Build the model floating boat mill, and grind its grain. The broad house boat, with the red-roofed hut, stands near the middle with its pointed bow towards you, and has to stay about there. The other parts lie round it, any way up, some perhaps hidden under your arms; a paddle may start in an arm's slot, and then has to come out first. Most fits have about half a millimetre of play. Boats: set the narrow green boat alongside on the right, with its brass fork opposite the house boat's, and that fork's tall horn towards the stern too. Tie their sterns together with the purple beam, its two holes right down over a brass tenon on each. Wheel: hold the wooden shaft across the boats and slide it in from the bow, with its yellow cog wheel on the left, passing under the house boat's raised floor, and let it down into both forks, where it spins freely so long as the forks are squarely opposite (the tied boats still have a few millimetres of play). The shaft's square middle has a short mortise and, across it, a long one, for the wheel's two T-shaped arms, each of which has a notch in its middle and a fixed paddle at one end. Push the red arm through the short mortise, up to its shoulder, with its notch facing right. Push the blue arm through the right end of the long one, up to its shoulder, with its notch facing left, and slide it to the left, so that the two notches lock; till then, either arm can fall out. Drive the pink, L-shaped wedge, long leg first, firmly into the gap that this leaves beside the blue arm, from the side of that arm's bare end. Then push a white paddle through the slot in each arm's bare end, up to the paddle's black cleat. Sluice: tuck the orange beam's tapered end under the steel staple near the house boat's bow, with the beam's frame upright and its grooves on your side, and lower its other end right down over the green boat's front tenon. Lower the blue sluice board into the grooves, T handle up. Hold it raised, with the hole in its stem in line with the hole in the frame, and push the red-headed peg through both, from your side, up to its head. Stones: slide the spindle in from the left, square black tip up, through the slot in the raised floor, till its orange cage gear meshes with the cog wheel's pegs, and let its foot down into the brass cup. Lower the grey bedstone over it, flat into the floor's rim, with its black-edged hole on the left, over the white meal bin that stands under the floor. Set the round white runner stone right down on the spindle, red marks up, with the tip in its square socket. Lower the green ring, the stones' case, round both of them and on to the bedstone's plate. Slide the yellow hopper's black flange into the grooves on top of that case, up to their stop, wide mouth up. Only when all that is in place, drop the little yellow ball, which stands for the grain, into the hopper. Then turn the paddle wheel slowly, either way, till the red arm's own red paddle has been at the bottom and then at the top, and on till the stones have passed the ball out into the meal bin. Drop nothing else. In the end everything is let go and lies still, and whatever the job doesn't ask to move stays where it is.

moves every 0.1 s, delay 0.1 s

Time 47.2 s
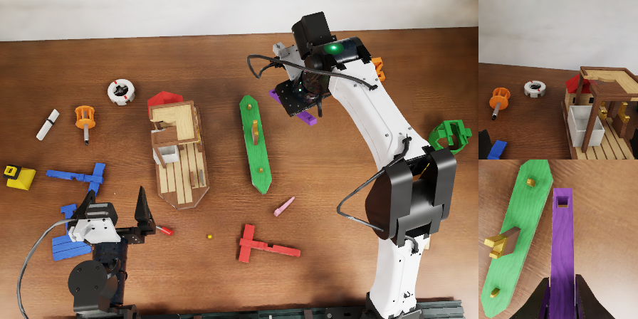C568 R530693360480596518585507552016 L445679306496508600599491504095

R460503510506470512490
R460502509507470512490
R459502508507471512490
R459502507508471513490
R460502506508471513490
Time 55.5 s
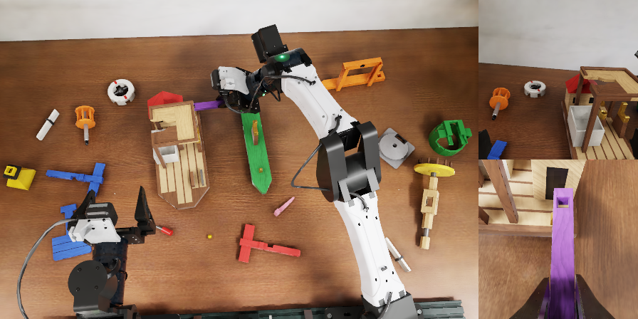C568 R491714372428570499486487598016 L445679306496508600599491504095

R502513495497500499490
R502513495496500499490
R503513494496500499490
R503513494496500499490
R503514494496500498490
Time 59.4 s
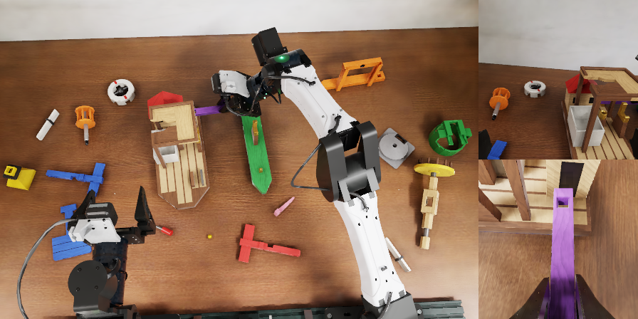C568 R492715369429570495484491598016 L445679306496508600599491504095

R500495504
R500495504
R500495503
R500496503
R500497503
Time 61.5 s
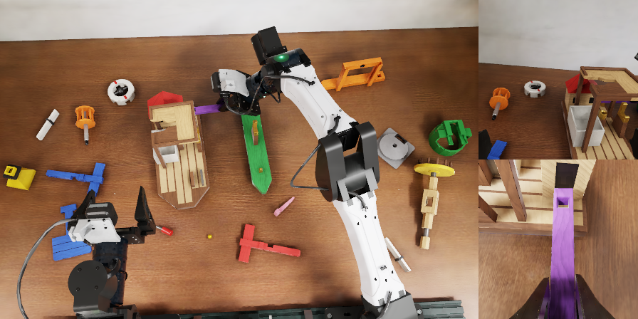C568 R491715370429570495484491598016 L445679306496508600599491504095

R502499503
R502499503
R502499503
R502499503
R502499503
R502499503
R501499503
R501499502
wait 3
R501502502
R501503502
R501505502
R501506502
R501507502
R501508502
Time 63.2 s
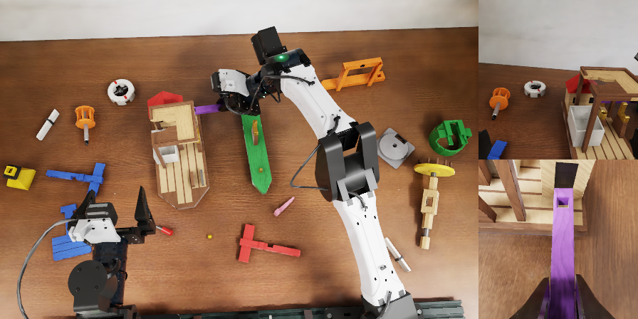C568 R491715370429570496484490598016 L445679306496508600599491504095

R501507501
R502508500
R502508500
R502508500
R502508500
R502508500
R502508500
R502508500
R502508500
R502507499
R502508499
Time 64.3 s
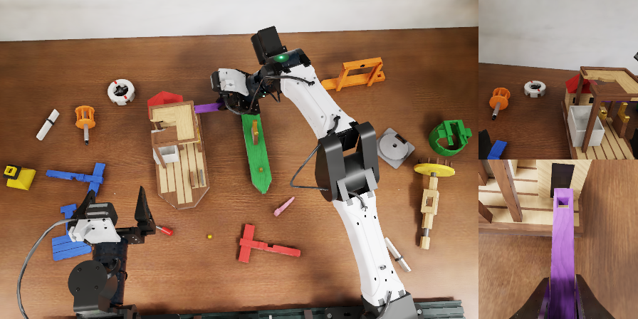C568 R491715371428570496484489598016 L445679306496508600599491504095

R502508499
R503510497498501499490
R503512494496501498490
R504514492495500496490
R504512492495500495490
R503513492496500495490
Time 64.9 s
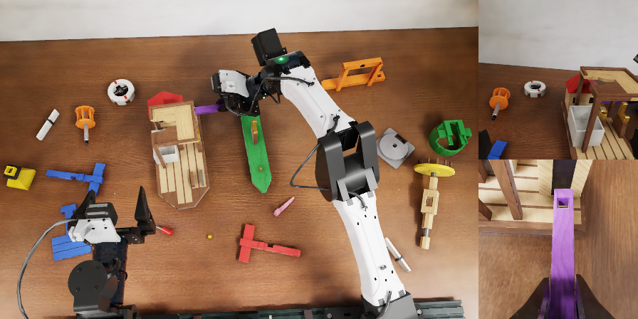C568 R491716371428569496484490598016 L445679306496508600599491504095

R503513491495500495490
R503511492495500495490
R504511493496501495490
R504511493496501496490
R504511493496501496490
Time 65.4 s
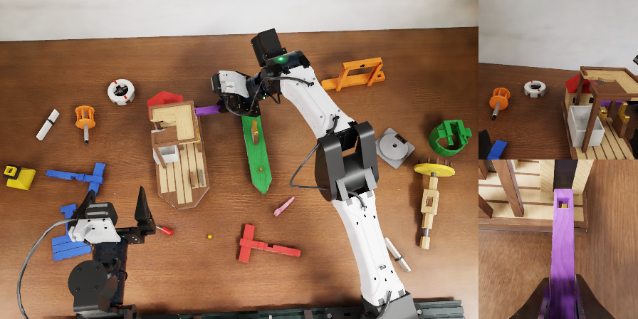C568 R491717370429570495484491598016 L445679306496508600599491504095

R504512492495501495490
R504511492495501495490
R504511493496501496490
R505511493496501496490
R505511493496501496490
R505511492495501495490
R504511492495501495490
R504510493496501496490
R504510493496501496490
R504511493496501496490
R504511492496501495490
R504511492495501495490
R505511492495501495490
R505510493496501496490
R505510493496501496490
R504510493496501496490
R504511492495501495490
R504511492495501495490
R504510493496501496490
R505510493496501496490
R504510493496501496490
R504511492496501495490
R504511492495501495490
R502499502500501499490
R500487512506501503490
R499488511505501502533
R499489507504500502533
R499490506503500502522
R500491504
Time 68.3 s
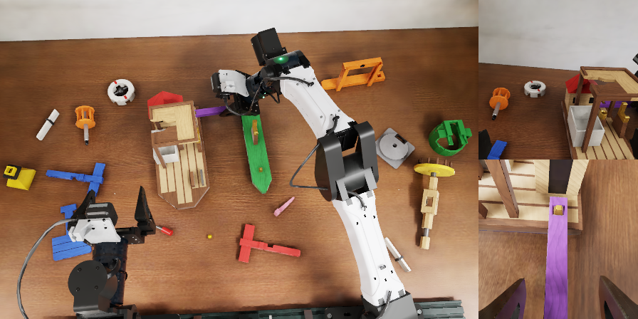C568 R491717372428570497484488598048 L445679306496508600599491504095

R499491504
R499491503
R499494501501500501500
R500497499500500500500
R501499497498500499500
R501500496
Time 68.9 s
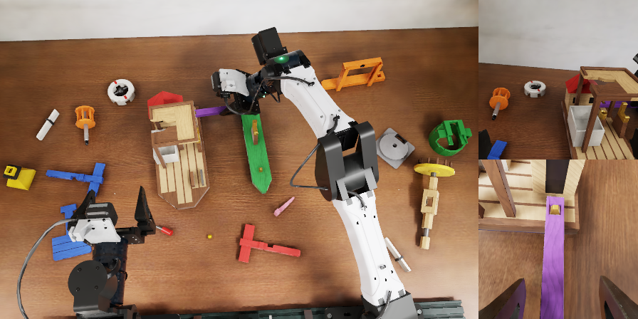C568 R491717372428570497485488598048 L445679306496508600599491504095

R501500497
R500499498
R500499498
R500499498
R500499498
R500499498
R501499498
R500499498
R500499498
R501499498
R501499498
R500499498
R500499498
R500499498
R500499498
R500499498
R500499498
R500499498
R500499498
R500499498
R500499498
R500499498
R500499499
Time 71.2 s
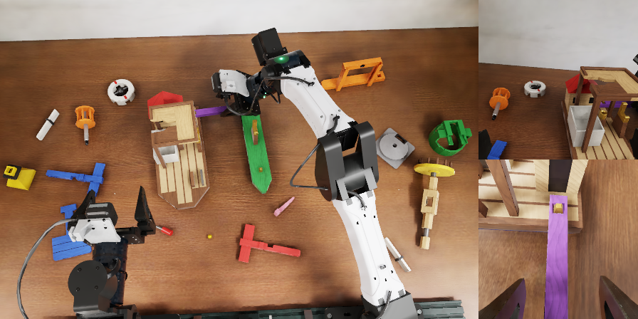C568 R491717371429570496484489598048 L445679306496508600599491504095

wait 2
R500488500501500500500
R500478502503500501500
R502467504504502501500
R505456506505504500500
R515451508503509497508
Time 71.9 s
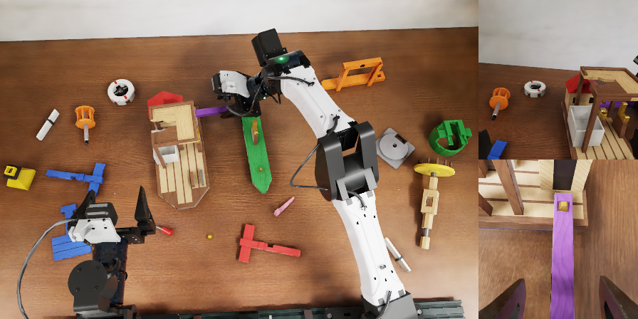C568 R492717370430571495485492599048 L445679306496508600599491504095

R524446512501513495508
R533452514499518493500
R538463515498520491500
R540473511496522490500
R541482505494522489500
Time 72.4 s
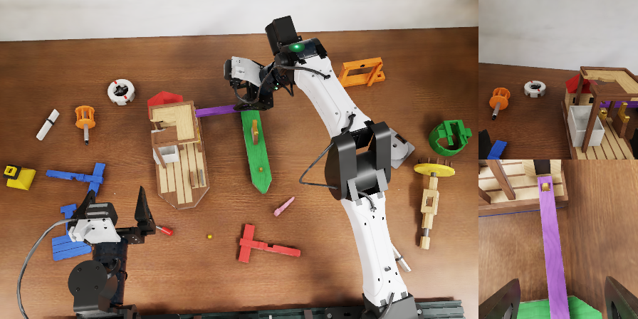C568 R502710373436577502501498600055 L445679306496508600599491504095

R542486501492523488500
R543486500493523488500
R544484499494523488500
R545482499494524488500
R545481497495524488500
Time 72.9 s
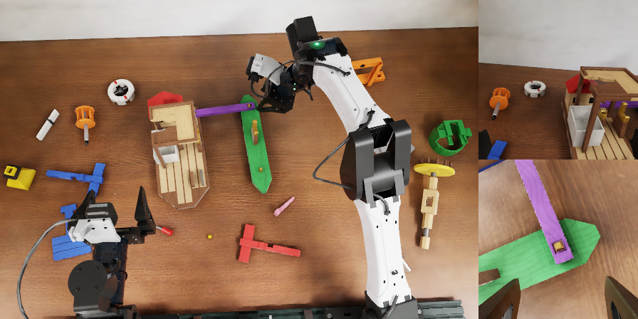C568 R519712372451587505528509596055 L445679306496508600599491504095

R546482496495524488500
R546482493495524488500
R546482492496524488500
R546482490496524488500
R546482489497524487500
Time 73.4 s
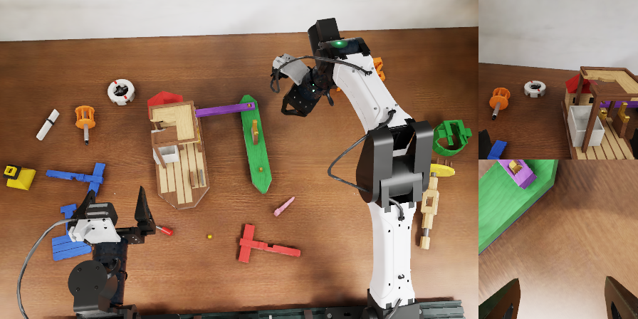C568 R537713369469595507557513581055 L445679306496508600599491504095

R547482487497525487500
R547482486497525487500
R547482484497525486500
R547482483498525486500
R547481481499524486500
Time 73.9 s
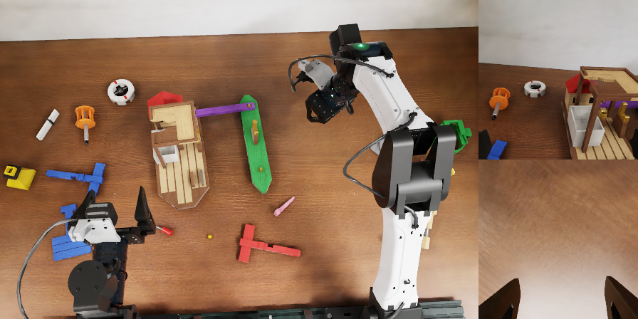C568 R554713362487599504580508560055 L445679306496508600599491504095

R547481479499524485500
R534480486501518489500
R533481485501518489500
R535482481501519488500
R530482483501515490500
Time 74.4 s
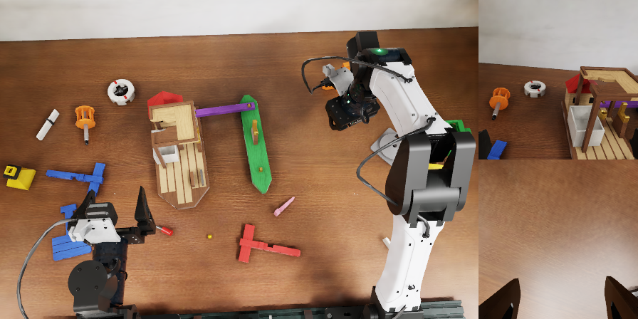C568 R566712356499600500591501541055 L445679306496508600599491504095

R533481482502517488500
R535481479501518487500
R529482482502515489500
R532481481502517488500
R535480476502518486500
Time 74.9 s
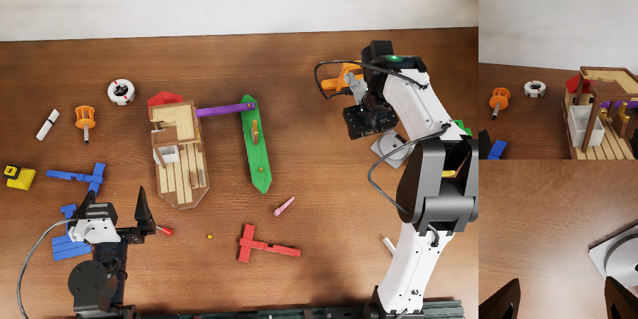C568 R577711348511599495597491523055 L445679306496508600599491504095

R529481480502515488500
R531480478503516487500
R533481475503518486500
R528482478503515487500
R531480476503516486500
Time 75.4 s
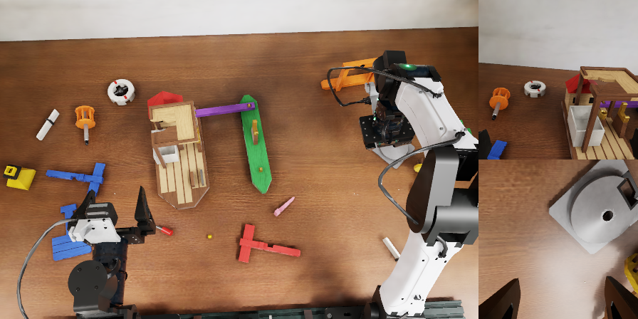C568 R587710340522597489597478505055 L445679306496508600599491504095

R532480472502517484500
R528481476502514487500
R529481475503515485500
R530482472504516484500
R526483475504514486500
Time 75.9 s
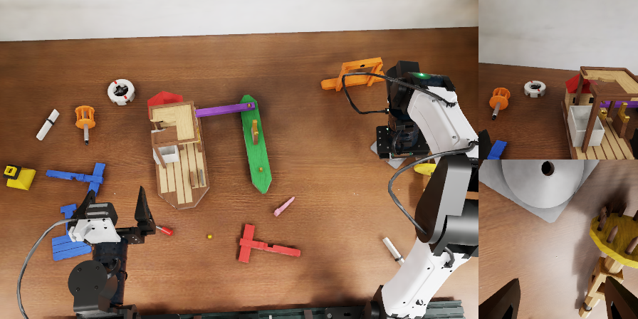C568 R596708330532593482593465489055 L445679306496508600599491504095

R525487478504513486500
R523491481504511487500
R521494481503509488500
R518492486504507490500
R516493491505505491500
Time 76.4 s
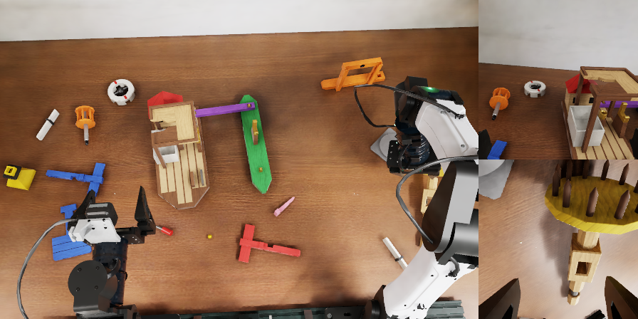C568 R603708321540588475586455478055 L445679306496508600599491504095

R514494494505504493500
R512494494504503494500
R511494494504502494500
R511495495504502494500
R511495495504502494500
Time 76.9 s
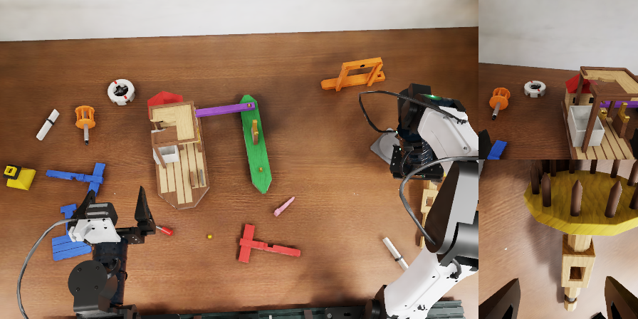C568 R606711319542587474584452474055 L445679306496508600599491504095

R510494496504501495500
R509492496503501495500
R507489497503501495500
R506488498503500495500
R506489499503500496500
